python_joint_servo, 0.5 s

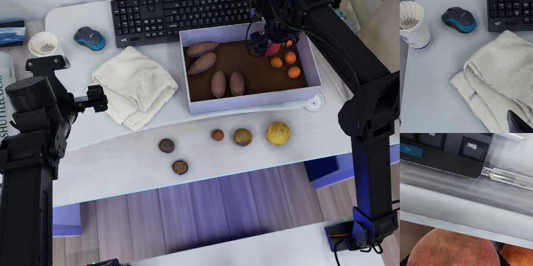R joints 12 136 129 -62 3 -2, 536 -195 89, 31 1 -95, 22 -97 6, 56. L joints 3 76 65 -27 3 3, 407 308 217, 75 -3 -67, -3 -100 0, 87. Camera 73 93 821, 31 -6 -95, -18 -98 1
right.servo_j([0.210, 2.373, 2.254, -1.085, 0.052, -0.034])
right.gripper.move(0.056)
left.servo_j([0.060, 1.331, 1.142, -0.474, 0.050, 0.051])
left.gripper.move(0.087)

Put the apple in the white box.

right.servo_j([0.209, 2.371, 2.252, -1.064, 0.037, -0.039])
right.gripper.move(0.051)
